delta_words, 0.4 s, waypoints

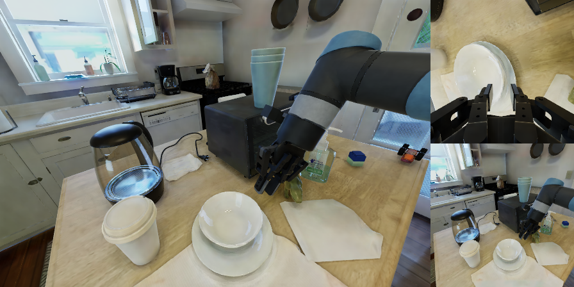R 97 254 269, -46 87 -16, 82 49 30, 26. Camera 351, -3 47 88, 100 7 0

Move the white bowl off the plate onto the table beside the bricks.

R left 21 down 42 near 9 tipaway 0 open 1
